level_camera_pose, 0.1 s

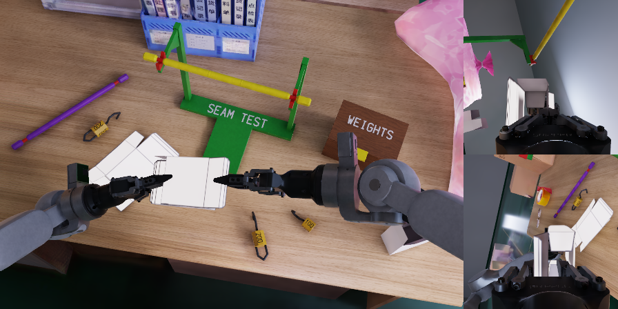R -16 897 323, -92 35 17, 38 91 18, 34. L -122 949 351, 88 -46 11, -44 -88 -17, 2. Camera 1163, 0 92 39, 100 0 0
R496724331408535517538591518034 L469737338588454511456412483002

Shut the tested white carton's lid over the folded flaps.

R498725331408535517537591518034 L470737338588454511456412483000
